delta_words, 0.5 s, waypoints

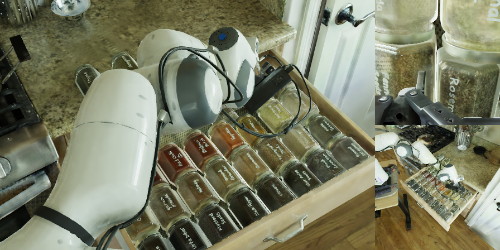R 205 967 976, 38 87 32, -75 49 -45, 78. Camera 852, 0 74 67, 100 0 0

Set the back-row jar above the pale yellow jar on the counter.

R right 2 down 1 near 2 tipnear 1 tipleft 1 open 1
